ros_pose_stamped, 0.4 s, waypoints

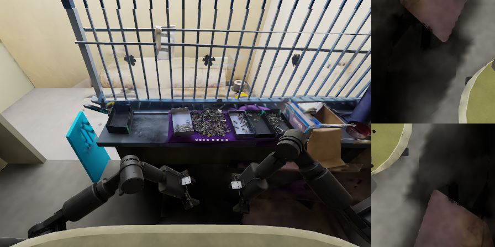R 396 -202 122, 1 25 -97, 100 -1 0, 78. L 422 -49 122, 8 -64 -76, -99 -12 0, 78. Base. Camera 118 -1 812, 73 -1 -68, 0 -100 0
right_pose: {position: {x: 0.3955, y: -0.2017, z: 0.1223}, orientation: {x: -0.706, y: -0.697, z: -0.091, w: 0.088}}
right_gripper: {position: 0.0776}
left_pose: {position: {x: 0.4217, y: -0.0486, z: 0.1220}, orientation: {x: 0.701, y: -0.624, z: 0.258, w: 0.229}}
left_gripper: {position: 0.0776}
base: {forward: 0.0000, left: 0.0000, turn_left: 0.000}

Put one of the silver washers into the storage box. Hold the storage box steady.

right_pose: {position: {x: 0.3956, y: -0.2017, z: 0.1223}, orientation: {x: -0.707, y: -0.696, z: -0.092, w: 0.088}}
left_pose: {position: {x: 0.4215, y: -0.0480, z: 0.1217}, orientation: {x: 0.700, y: -0.625, z: 0.257, w: 0.230}}
base: {forward: 0.0190, left: 0.0046, turn_left: 0.000}
